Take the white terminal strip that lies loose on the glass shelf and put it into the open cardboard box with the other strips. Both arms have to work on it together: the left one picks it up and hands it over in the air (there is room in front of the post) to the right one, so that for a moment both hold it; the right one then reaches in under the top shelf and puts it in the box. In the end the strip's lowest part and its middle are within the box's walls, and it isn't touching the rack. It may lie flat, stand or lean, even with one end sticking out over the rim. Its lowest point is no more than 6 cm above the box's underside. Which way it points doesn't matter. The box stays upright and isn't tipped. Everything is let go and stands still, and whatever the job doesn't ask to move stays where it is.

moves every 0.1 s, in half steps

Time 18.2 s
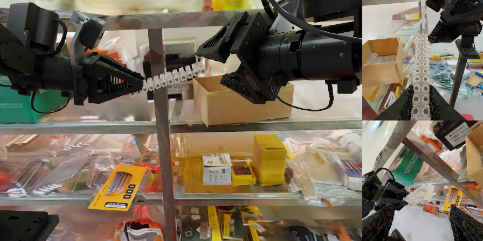C521 R514519350434517573557575534066 L485526358599515506505510401021

hold
hold
R494496502491500515500
R488490507484500528500
R481488515475502543500
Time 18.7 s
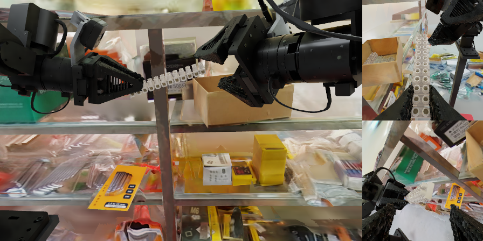C521 R512520350433518572553579530066 L485526358599515506505509401021

R476480521469504555500
R472480530468506559500
R469476535469506560500
R470478536477506549500
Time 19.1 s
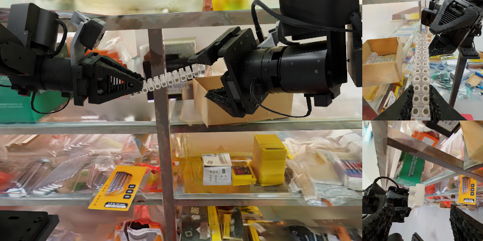C521 R509524353433518572538592513066 L485526358599515506505509401021

R471474538485506540500
R478466527494504528500
R485460520502502519500
R490456513507502515500
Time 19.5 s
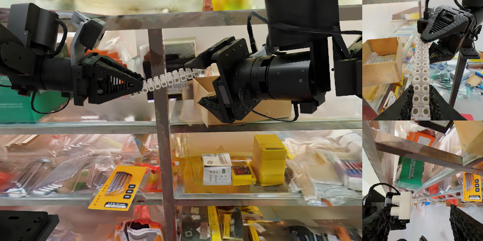C521 R507527356433518572532595506066 L485526358599515506505509401021

R493458513507502512500
R493460513506502511500
R493462513506502511500
R493462513506502511500
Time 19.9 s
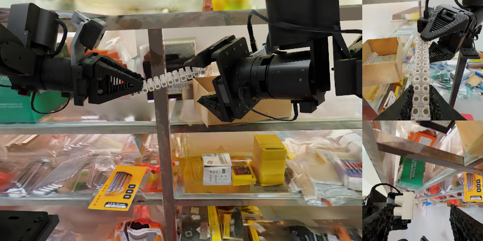C521 R507526356432517572531595506066 L485526358599515506505509401021

R493462513506502511500
R493468511505502509500
R497480505502500506500
R498492501
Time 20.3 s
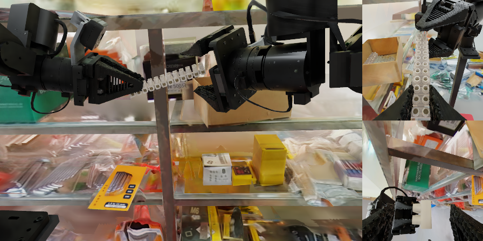C521 R506522358432513572527596508066 L485526358599515506505509401021

hold
R500498500500500500460
R500498500500500500460
R500498500500500500460
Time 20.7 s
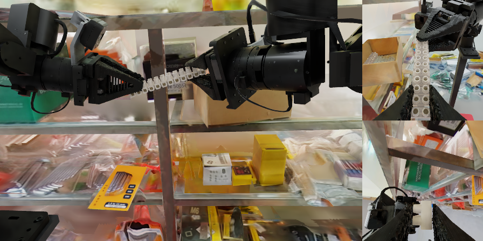C521 R506522358432513572527596508027 L485526358599515506505509401021

R500498500500500500473
R500498500501500502485
R500498500501500502485
R500498500501500502485
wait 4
L500500500500498500527
L500500500500500500527
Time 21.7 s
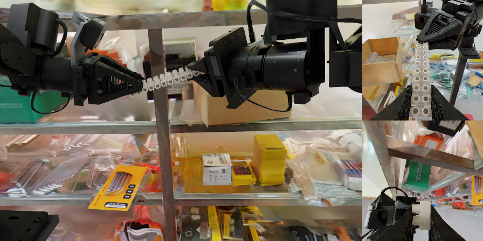C521 R506521358432512572526596508016 L485526358599515506505509401035

L500500500500498500522
R502506499
R502510499
R502512499
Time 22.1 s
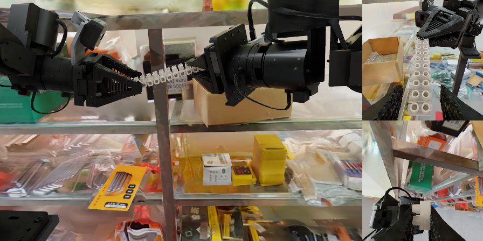C521 R506520358432511573525596509016 L485526358599515507506509401046

R526504517507516487490 L487500493496496501500
R550496534518532478490 L473498488488490502500
R579482552529550469490 L456492486484480502500
R601470563535562464490 L445490485480472503500
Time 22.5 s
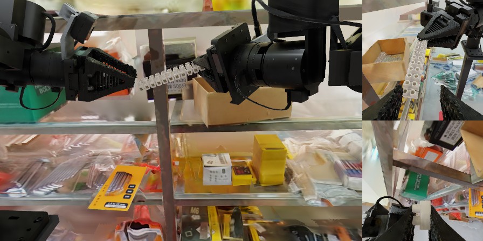C521 R510520362441510580534593513016 L481522358598515515514512402046

R615458565537568463490 L442488485480468503500
R620450561537570463490 L443488486480466501500
R609454551533566464490 L457488491484472500500
R599460544528560465490 L469484496490478500500
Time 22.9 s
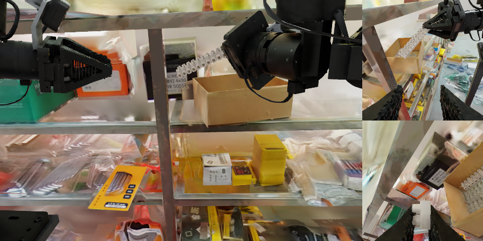C521 R523515370466503594551584516016 L472518358594514532530513406046

R581474535521552468490 L485488497493488501500
R566488529513544472490 L491488502496494501500
R562506527508546465490 L497488502
R567512526507552461490 L498488501
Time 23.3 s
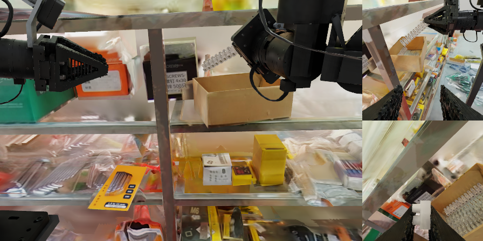C521 R533514375489498599568573509016 L470518357592515536534512407046

R561524526503552459490 L498490501
R556528522501550459490 L498490501
R548524518499542463490 L498490501
R541522516498538468490 L498490501
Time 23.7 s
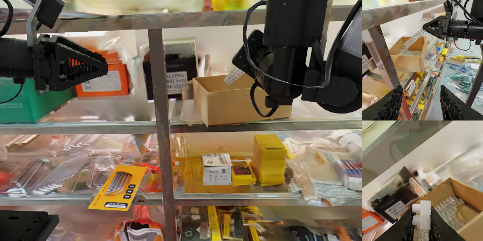C521 R539520379509498600582557494016 L470517357592515536535512407046

R536522513498536471490 L498492501
R533524512495534471490 L500496500
R526524510493528475490
R522520508494522479490
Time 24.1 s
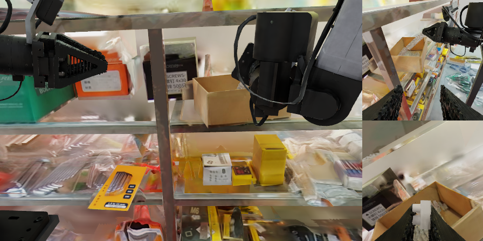C521 R542524381521498598587547483016 L470517357592515536535511407046

R514514504494514487490
R510512503495510491490
R507506502497506492490
R507506502497506492490
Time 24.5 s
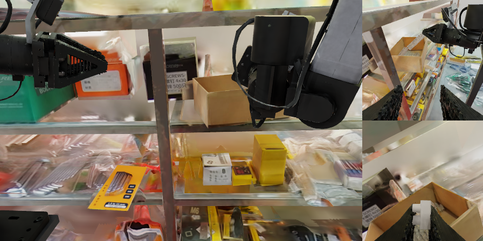C521 R543525381523497597587545480016 L470516358592516536535511407046

R504506502497506492490
R504508502495506494490
R504508502495506494490
R506508501495504494490
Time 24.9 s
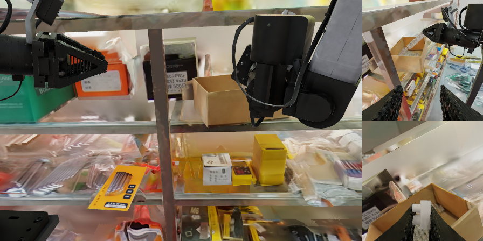C521 R543524382524497597587545479016 L470517358592516536535511407046

R504510499495504494490
R503510500495502494490
R500508500496502495490
R500504500
